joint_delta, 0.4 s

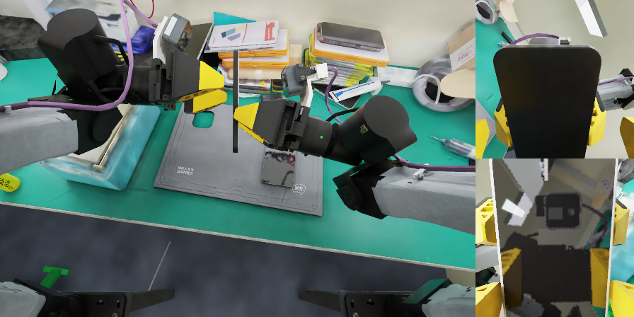R joints 30 94 34 69 -47 69, 287 -10 249, 23 97 13, 49 0 -87, 71. L joints -19 96 56 38 72 -59, 321 27 274, -3 -100 -2, -48 0 88, 92. Camera 61 -2 566, 44 0 -90, 0 -100 0

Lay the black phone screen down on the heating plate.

R498502501496497499485 L476509499511461500501
